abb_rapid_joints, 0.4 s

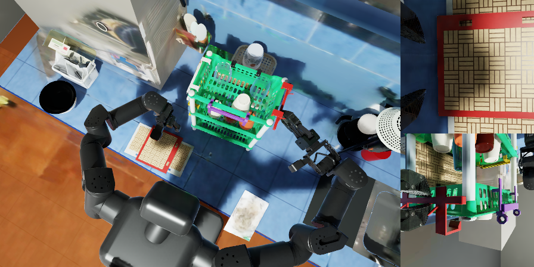R joints -72 -52 63 -48 23 -72 -9, 594 -201 453, 42 91 0, 0 0 100, 12. L joints -55 46 -69 -73 -51 -58 -60, 427 267 20, 0 1 -100, -5 100 1, 78. Camera 124 -81 1435, 24 12 -96, 46 -89 0
T_ROB_R: MoveAbsJ [-72.3,-51.7,62.9,-48.0,23.5,-71.6,-8.9], vmax, fine, tool0;
T_ROB_R: g_MoveTo 12.0;
T_ROB_L: MoveAbsJ [-55.1,45.5,-68.9,-72.7,-50.7,-57.6,-59.7], vmax, fine, tool0;
T_ROB_L: g_MoveTo 78.1;

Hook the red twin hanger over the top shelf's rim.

T_ROB_R: MoveAbsJ [-70.1,-52.5,63.0,-51.9,24.3,-68.7,-10.1], vmax, fine, tool0;
T_ROB_R: g_MoveTo 0.0;
T_ROB_L: g_MoveTo 78.3;
